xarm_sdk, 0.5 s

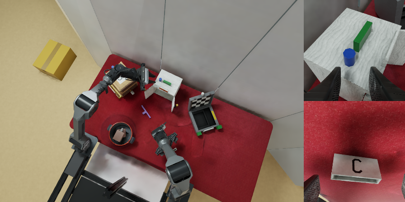R 188 -168 63, -11 -39 -92, 94 -35 4, 87. L 499 81 206, 37 -77 -53, -90 -43 0, 30. Camera 99 -110 1290, 24 13 -96, 42 -91 -1
right.set_servo_cartesian([188.4, -168.3, 62.9, 177.6, 23.5, 68.7])
right.set_gripper_position(745)
left.set_servo_cartesian([499.1, 80.7, 206.2, -179.6, -58.2, -64.7])
left.set_gripper_position(257)

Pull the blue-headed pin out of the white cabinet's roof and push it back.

right.set_servo_cartesian([187.1, -171.3, 58.7, 177.9, 24.6, 64.8])
right.set_gripper_position(747)
left.set_servo_cartesian([513.0, 72.8, 202.9, -179.2, -59.7, -64.9])
left.set_gripper_position(252)
